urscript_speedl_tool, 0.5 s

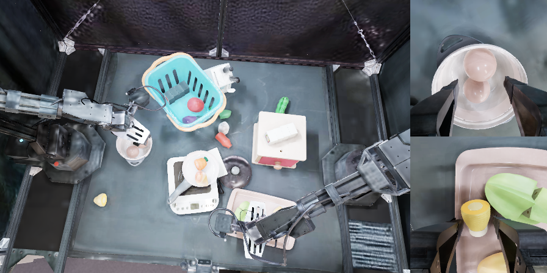R 159 899 20, 0 100 1, 17 -1 99, 37. L -210 851 303, 13 98 12, 88 -6 -48, 51. Camera 923, 2 94 34, 100 -2 0

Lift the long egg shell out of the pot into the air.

speedl(in_tool([0.000, 0.001, -0.015, 0.00, 0.00, 0.00]), a=5) # right
rq_move(108) # right
speedl(in_tool([-0.002, -0.001, 0.028, -0.01, 0.06, -0.02]), a=5) # left
rq_move(55) # left
